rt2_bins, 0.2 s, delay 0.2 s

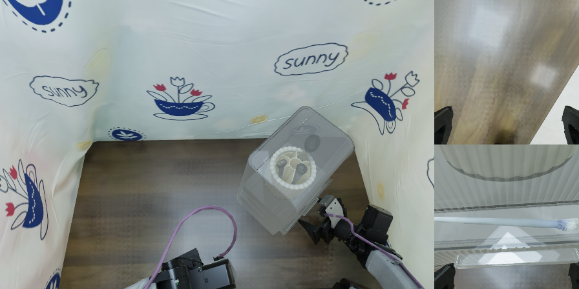R 248 -273 80, 62 58 -53, 67 -74 -3, 89. L 64 72 150, 6 -13 -99, -92 -38 -1, 89. Camera 60 40 938, 45 -3 -89, -3 -100 2

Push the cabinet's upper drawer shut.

0 130 130 128 129 128 128 0 128 137 128 130 129 128 0
